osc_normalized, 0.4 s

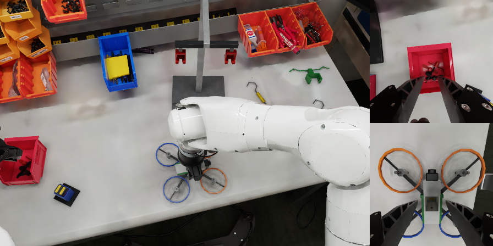R 393 6 40, 0 1 -100, -100 -2 0, 57. L 511 511 95, 20 -8 -98, -26 -96 2, 27. Camera 85 87 916, 46 -10 -88, -22 -98 0

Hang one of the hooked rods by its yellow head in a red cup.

[0.070, -0.131, 0.301, 0.029, -0.023, -0.131, 0.25, -0.043, -0.228, 0.307, 0.049, -0.139, -0.171, 0.29]
